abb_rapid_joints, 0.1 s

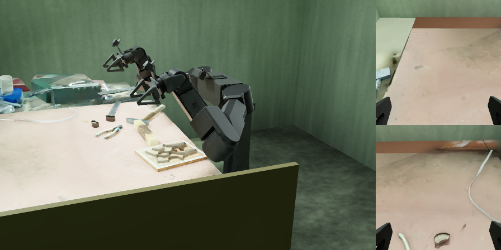R joints -76 52 41 -123 -43 -50 89, 576 -286 298, 93 -1 -37, -1 -100 0, 99. L joints 76 -52 -41 122 44 50 -89, 576 287 297, 92 0 -38, 0 -100 0, 99. Torso joints 12. Base. Camera 914 1682 714, -34 -88 -34, -93 36 0
T_ROB_R: MoveAbsJ [-76.1,51.8,41.4,-122.6,-43.1,-50.4,89.0], vmax, fine, tool0;
T_ROB_R: g_MoveTo 99.3;
T_ROB_L: MoveAbsJ [76.2,-51.9,-41.3,122.5,43.5,50.0,-89.3], vmax, fine, tool0;
T_ROB_L: g_MoveTo 98.9;
Set_torso [12.2];
Set_base [0.0,0.0,0.0];

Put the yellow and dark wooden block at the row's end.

T_ROB_R: g_MoveTo 99.2;
Set_base [9.2,-0.8,0.0];
